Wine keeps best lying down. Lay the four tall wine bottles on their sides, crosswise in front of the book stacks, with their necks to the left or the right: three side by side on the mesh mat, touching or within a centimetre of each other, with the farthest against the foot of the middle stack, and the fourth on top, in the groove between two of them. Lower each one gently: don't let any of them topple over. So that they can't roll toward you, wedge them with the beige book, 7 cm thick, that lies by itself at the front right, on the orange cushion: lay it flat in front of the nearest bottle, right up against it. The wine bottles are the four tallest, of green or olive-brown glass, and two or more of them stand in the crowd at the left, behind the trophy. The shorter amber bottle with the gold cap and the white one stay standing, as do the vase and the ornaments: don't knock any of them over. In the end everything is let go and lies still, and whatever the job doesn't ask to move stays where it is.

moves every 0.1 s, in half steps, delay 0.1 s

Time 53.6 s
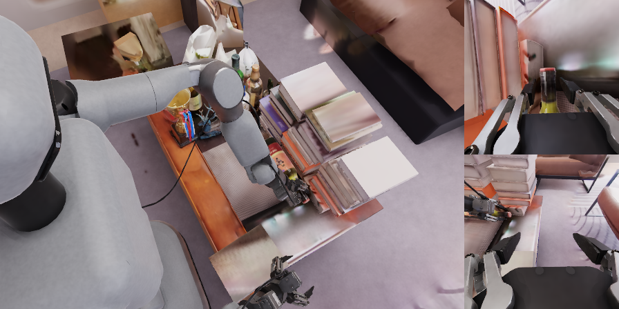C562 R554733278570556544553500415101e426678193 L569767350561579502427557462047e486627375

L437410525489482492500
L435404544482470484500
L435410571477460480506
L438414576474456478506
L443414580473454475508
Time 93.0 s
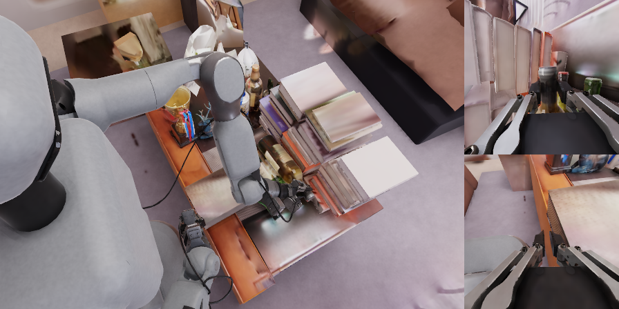C562 R457766334478567571595500531014e453687198 L569747345575561523449577462028e489623372

L497538508510502510490
L497524508508500506490
L496512509e496512502
L493508510e494508508
L494506511
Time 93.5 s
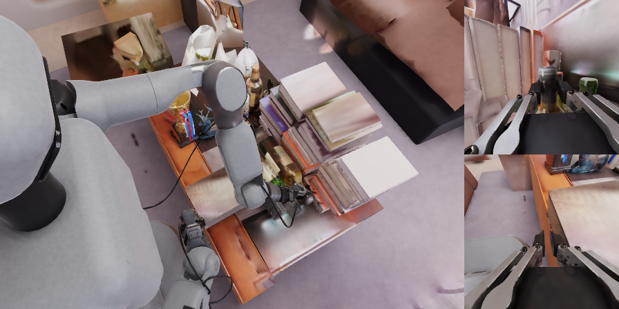C562 R457766334478567571595500531014e453687198 L570752345573564524445576466028e490626369

L494506511
L494506511
L494506508
L495504506
L498502503
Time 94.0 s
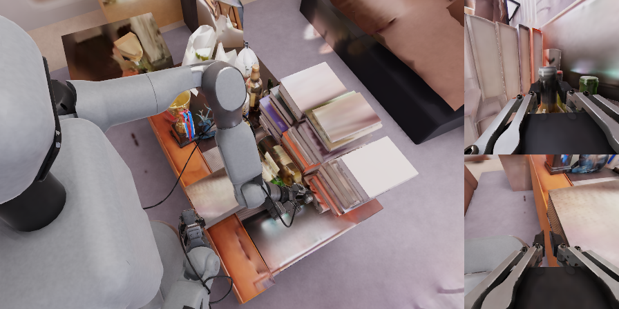C562 R457766334478567571595500531014e453687198 L569752346573564525445576467028e490627369

hold
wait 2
R479494482 L497500500500500500525
R459488465 L497498500500500500525
R479452442 L494496498500500500522
R514414431 L492492494500502500508
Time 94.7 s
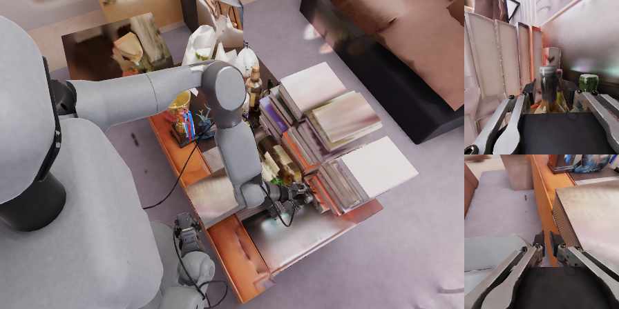C562 R453764329477567571595500531014e451684192 L569752346573564525445576467047e489626370

R554404423503502500516 L462466487
R561412421503502500516 L434442481497498500500
R571428411501500498533 L409430495490494500500
R576432412501500498525 L400422513484490495500
R575444416500500497534 L396422540481484496505
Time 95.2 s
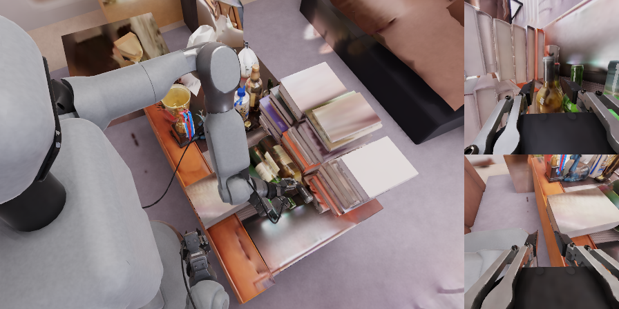C562 R466744308477566571595500530041e457670173 L555740347573563526447577463052e485618379

R567448423500500497523 L398424544478484496505
R538470456500500500514 L401422549478484493507e430436575
R514492485 L401424553480482493500e419438572
L399424552480482493505
L402424552479482494500
